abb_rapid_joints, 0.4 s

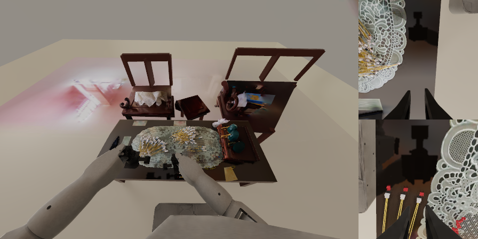R joints -7 -7 46 83 76 -35 83, 385 66 49, -1 0 -100, 99 16 -1, 19. L joints -8 53 -20 -111 -41 27 80, 377 337 174, -1 0 -100, -100 2 1, 17. Torso joints -415. Base. Camera 158 59 914, 63 0 -78, 1 -100 0
T_ROB_R: MoveAbsJ [-7.2,-7.2,46.2,83.5,75.6,-34.8,82.6], vmax, fine, tool0;
T_ROB_R: g_MoveTo 18.9;
T_ROB_L: MoveAbsJ [-7.9,52.6,-19.9,-111.0,-41.4,27.3,80.3], vmax, fine, tool0;
T_ROB_L: g_MoveTo 17.3;
Set_torso [-415.0];
Set_base [0.0,0.0,0.0];

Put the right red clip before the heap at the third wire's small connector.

T_ROB_R: MoveAbsJ [-7.8,-13.5,43.9,93.9,75.9,-34.9,90.4], vmax, fine, tool0;
T_ROB_R: g_MoveTo 20.1;
T_ROB_L: g_MoveTo 17.6;
Set_base [-0.1,-0.1,0.0];
